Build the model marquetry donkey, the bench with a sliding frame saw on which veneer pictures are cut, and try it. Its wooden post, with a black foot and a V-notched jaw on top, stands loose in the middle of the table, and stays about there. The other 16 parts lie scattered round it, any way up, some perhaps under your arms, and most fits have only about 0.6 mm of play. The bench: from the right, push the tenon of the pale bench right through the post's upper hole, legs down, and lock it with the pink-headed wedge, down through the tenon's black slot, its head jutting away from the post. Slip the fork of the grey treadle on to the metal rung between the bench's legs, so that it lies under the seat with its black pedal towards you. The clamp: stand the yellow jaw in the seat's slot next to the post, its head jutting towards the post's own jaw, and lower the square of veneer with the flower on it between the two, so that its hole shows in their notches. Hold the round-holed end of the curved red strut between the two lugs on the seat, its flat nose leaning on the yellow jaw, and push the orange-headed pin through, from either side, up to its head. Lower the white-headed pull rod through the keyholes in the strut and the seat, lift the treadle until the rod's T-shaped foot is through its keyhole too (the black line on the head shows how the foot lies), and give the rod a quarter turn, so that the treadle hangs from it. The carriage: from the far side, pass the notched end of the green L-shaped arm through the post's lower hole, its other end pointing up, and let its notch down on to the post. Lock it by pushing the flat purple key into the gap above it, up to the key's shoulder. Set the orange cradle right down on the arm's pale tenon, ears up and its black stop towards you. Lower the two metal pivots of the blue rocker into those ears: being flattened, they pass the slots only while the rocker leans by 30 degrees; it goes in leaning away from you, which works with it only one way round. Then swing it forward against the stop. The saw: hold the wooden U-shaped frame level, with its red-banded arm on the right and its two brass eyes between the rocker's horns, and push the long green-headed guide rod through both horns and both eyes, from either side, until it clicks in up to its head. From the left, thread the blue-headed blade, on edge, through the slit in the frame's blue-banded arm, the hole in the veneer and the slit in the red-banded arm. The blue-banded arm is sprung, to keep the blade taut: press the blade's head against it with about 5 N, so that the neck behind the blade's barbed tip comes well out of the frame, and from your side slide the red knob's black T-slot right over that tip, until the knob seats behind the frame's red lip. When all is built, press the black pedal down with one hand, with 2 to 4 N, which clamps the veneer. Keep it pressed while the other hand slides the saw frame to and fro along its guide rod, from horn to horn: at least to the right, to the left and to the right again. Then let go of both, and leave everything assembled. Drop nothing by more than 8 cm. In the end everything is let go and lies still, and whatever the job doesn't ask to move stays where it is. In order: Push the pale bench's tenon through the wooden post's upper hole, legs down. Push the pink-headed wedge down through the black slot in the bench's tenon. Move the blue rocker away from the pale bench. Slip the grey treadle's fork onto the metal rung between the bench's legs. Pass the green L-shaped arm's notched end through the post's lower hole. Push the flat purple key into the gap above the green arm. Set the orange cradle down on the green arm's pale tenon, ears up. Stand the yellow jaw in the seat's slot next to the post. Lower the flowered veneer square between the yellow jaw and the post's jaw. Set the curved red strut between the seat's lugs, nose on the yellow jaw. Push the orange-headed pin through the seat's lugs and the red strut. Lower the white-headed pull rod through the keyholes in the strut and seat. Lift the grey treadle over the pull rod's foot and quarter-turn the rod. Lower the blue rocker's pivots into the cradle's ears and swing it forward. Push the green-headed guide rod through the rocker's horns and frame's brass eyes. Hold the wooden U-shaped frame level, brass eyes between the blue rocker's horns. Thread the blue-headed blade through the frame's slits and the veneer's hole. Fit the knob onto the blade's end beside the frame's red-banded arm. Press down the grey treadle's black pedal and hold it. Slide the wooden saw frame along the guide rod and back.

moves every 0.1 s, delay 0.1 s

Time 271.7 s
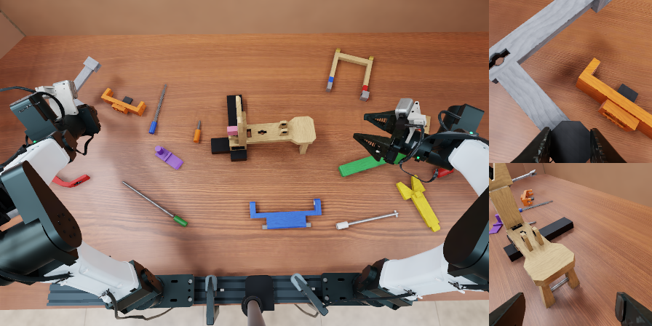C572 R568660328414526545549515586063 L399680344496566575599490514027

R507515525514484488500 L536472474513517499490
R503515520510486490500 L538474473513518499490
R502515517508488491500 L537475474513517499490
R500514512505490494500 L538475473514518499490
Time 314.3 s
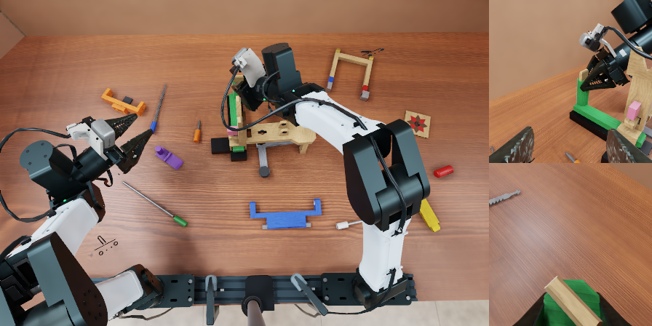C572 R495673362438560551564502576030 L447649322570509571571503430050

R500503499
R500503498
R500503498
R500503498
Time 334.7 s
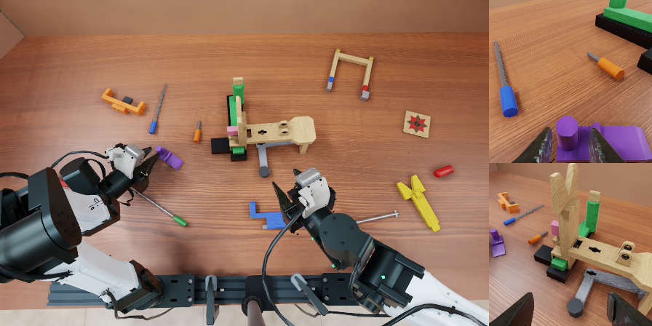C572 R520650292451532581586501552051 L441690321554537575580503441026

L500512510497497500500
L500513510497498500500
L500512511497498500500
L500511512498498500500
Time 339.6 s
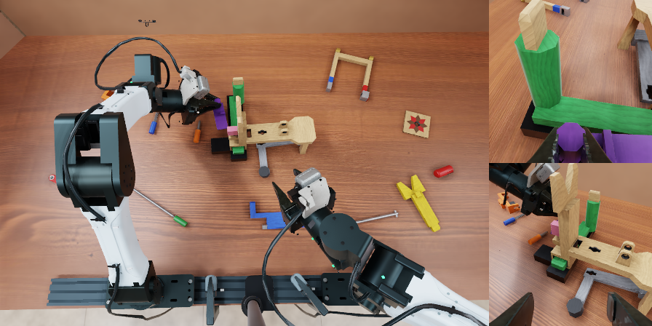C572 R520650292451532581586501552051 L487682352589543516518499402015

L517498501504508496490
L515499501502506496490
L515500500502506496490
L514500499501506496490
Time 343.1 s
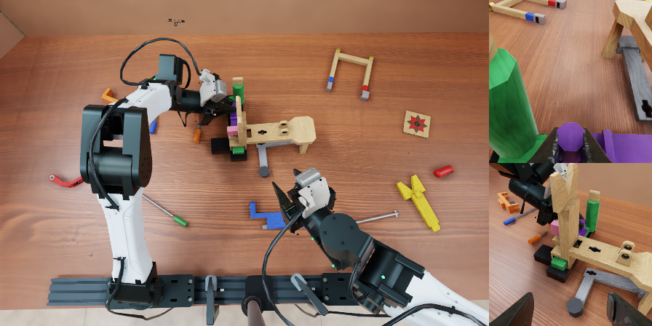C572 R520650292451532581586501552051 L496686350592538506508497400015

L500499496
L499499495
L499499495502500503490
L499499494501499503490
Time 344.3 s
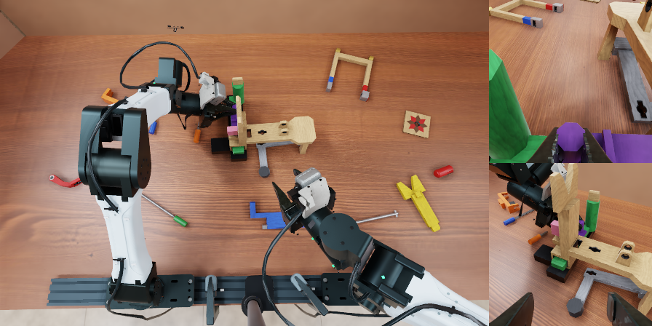C572 R520650292451532581586501552051 L496685348593537506508498400015

L500499499501500503490
hold
hold
hold
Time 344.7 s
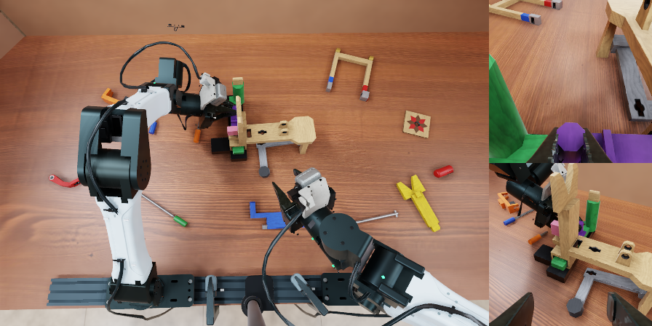C572 R520650292451532581586501552051 L496686348592539506508498400015

hold
hold
hold
L500499498
L500499496
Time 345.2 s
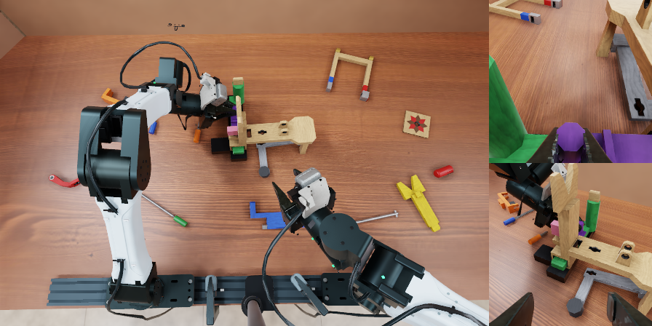C572 R520650292451532581586501552051 L496686348592540506508498400015

L500500494
L500500494
L500499494
L500499495
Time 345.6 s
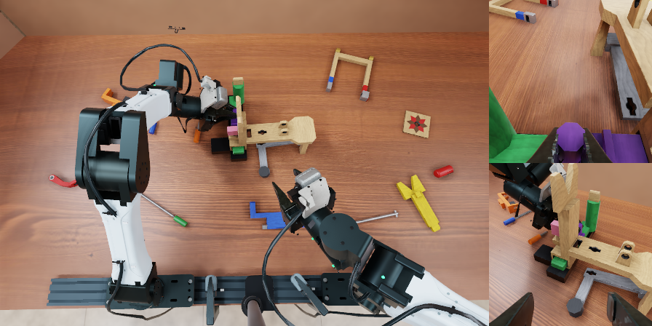C572 R520650292451532581586501552051 L496685345591540506507498400015

L500500495
L500500494
L500500494
L501500494
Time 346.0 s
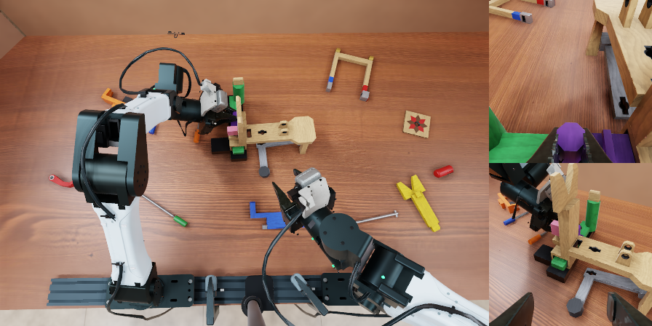C572 R520650292451532581586501552051 L496685343591540506507499400015

L501500494
L501500493
L501500493
L501500493
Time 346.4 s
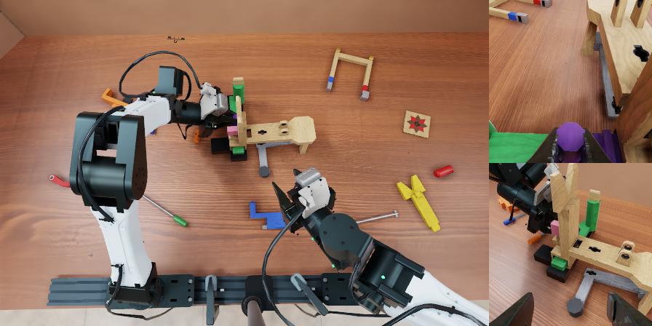C572 R520650292451532581586501552051 L496685341591540507507500400015

L501500496
hold
hold
hold
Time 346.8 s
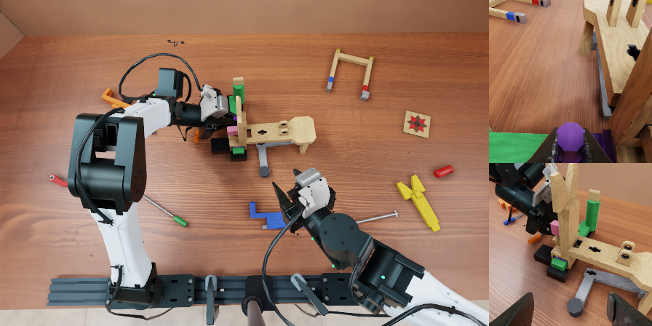C572 R520650292451532581586501552051 L496685340591541507507500400015

hold
hold
hold
L501500499498500499514
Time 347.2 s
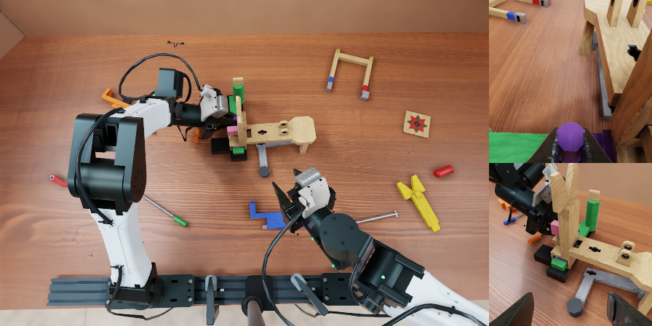C572 R520650292451532581586501552051 L496685340591541507508500400015

L501500498498500499511
L501500499498500499508
L499498502
L499498502
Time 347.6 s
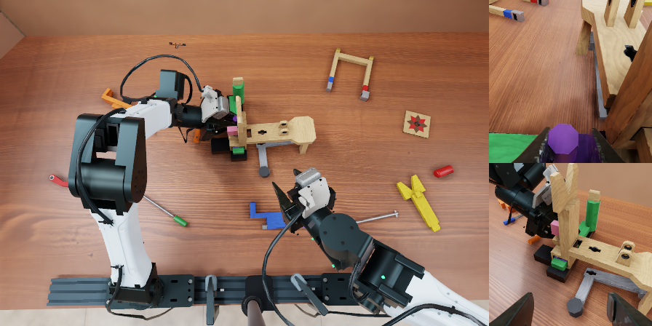C572 R520650292451532581586501552051 L497686339591540506508497400026

L499498502
L499498502
L499498503
L493494503
L487489502
L481484502
L476480502504501499500
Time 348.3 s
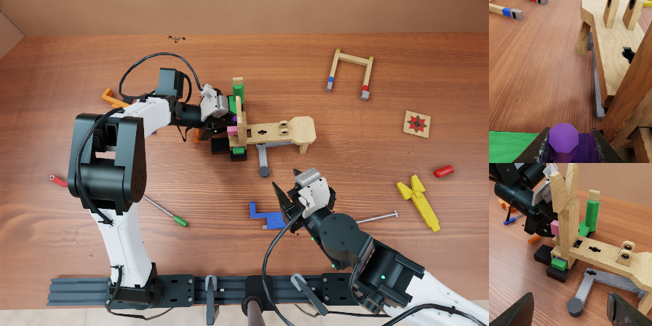C572 R520650292451532581586501552051 L495685339591542505508494400026

L472482503501495501500
L470485507500489504500
L472488509497484507500
L473494509492480508500
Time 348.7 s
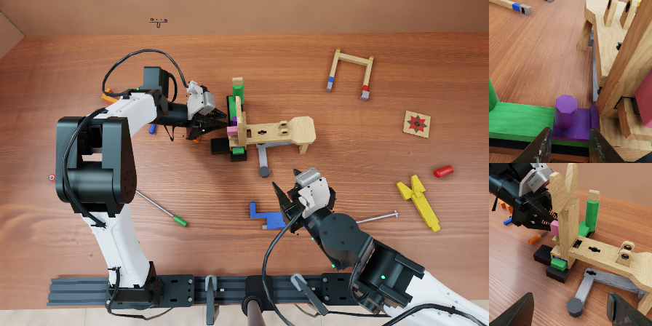C572 R520650292451532581586501552051 L487681339590543510515492402026

L474500508487477508500
L473504508485475507500
L473504509484473506500
L472502510485472505500
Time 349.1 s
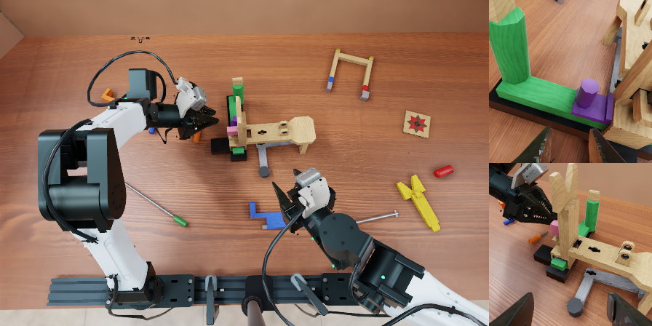C572 R520650292451532581586501552051 L480681341583550524536483408026

L472501510485472504500
L472501510485472504500
L471501511485472504500
L471501512486471504500
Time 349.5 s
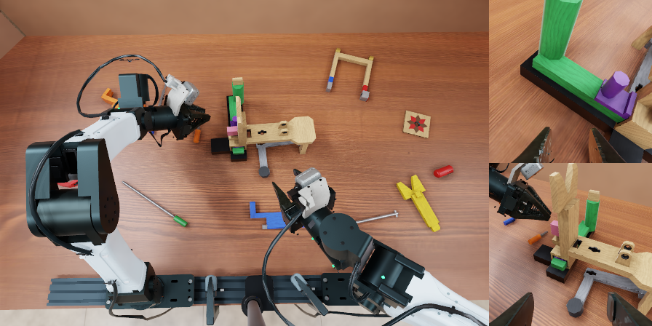C572 R520650292451532581586501552051 L474682343575557535558472423026

L470501513487471504500
L469501513487471503500
L468501513488471503500
L468501513488471504500
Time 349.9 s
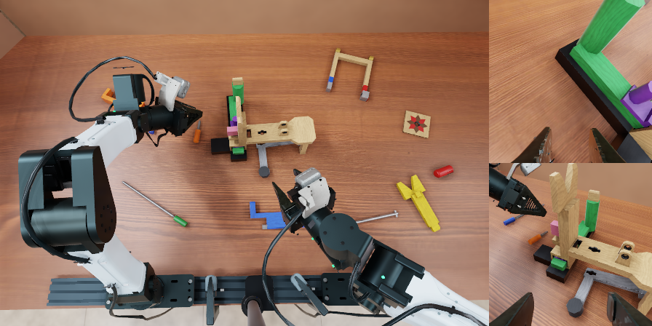C572 R520650292451532581586501552051 L468683345564564544575463445026

L468500512488471504500
L467499511489470505500
L466498511489470505500
L464496512490470506500
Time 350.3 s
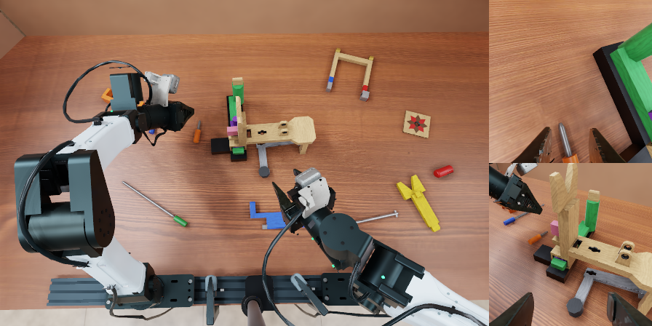C572 R520650292451532581586501552051 L462684347552571548585459467026

L464494514490470506500
L463489517492470507500
L463486519494471507500
L462488518494471508500
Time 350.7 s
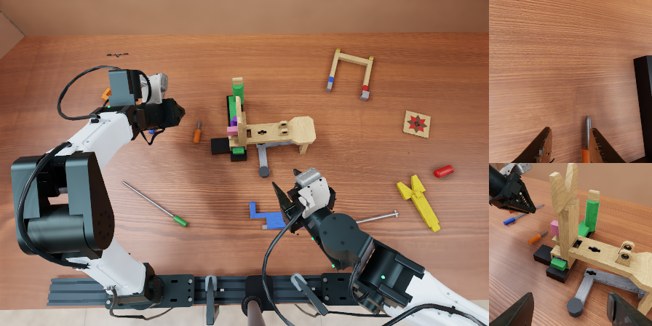C572 R520650292451532581586501552051 L454686347535581547592460500026

L462489517494470507500
L462490516493470507500
L462493515492470507500
L461497515492470507500
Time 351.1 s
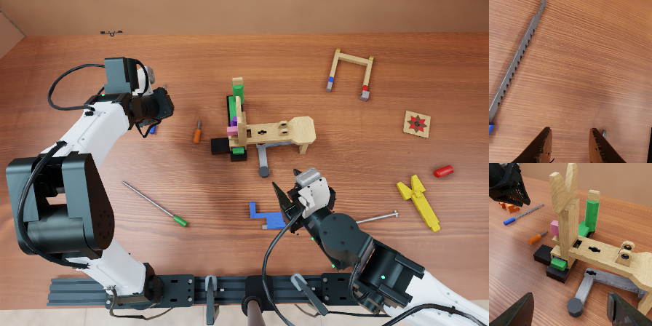C572 R520650292451532581586501552051 L447682349521587545590465526026

L461502514491470507500
L461504512489470507500
L461503512490470508500
L460502513491470508500
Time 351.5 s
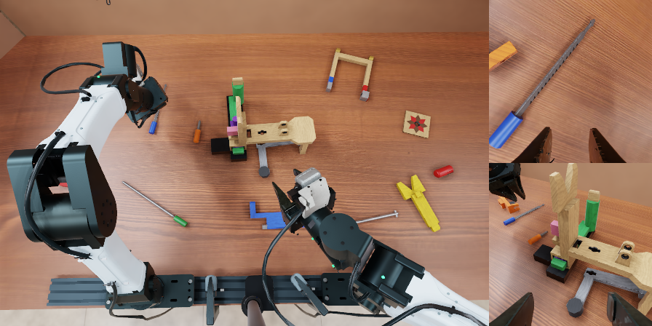C572 R520650292451532581586501552051 L440682351508593536581473552026

L460502512491470509500
L460503510491470509500
L467503509494478508500
L469502507495480509500
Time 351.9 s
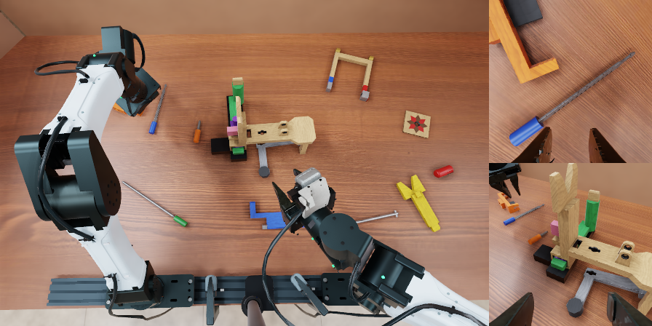C572 R520650292451532581586501552051 L434682352498596526569482571026

L470502505495481509500
L471503506495481509500
L474504505497485508500
L475504504497487508500
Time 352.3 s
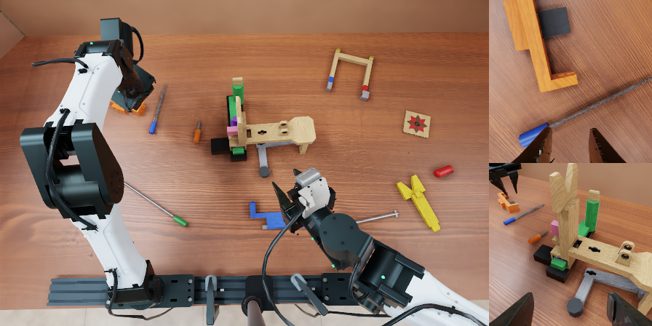C572 R520650292451532581586501552051 L430682352491598519556490582026

L476503502496487508500
L475503503496487509500
L474503503496486509500
L475503502497487509500
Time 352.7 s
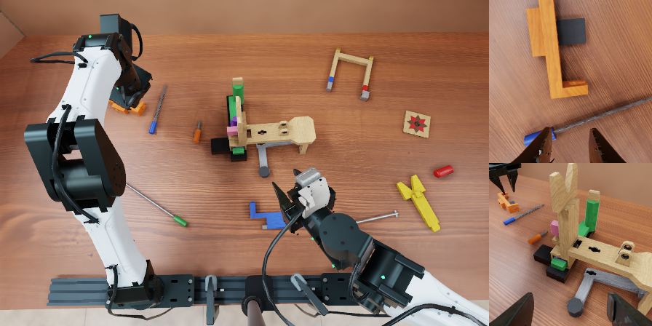C572 R520650292451532581586501552051 L427681352487598512549496587026

L478504503498490508500
L481504503499493507500
L483504503499495507500
L484505502499496507500
